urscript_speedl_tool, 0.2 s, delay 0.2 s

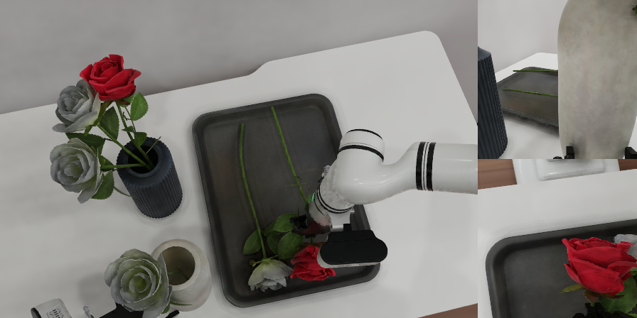R 129 957 246, -7 100 -2, -99 -7 -10, 4. L -134 941 123, 75 42 52, 57 0 -82, 60. Camera 1039, 0 93 38, 100 0 0

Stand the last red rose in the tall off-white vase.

speedl(in_tool([0.055, 0.106, -0.201, -0.62, 0.47, 0.40]), a=5) # right
rq_move(255) # right
speedl(in_tool([0.000, 0.000, 0.000, 0.00, 0.00, 0.00]), a=5) # left
rq_move(0) # left
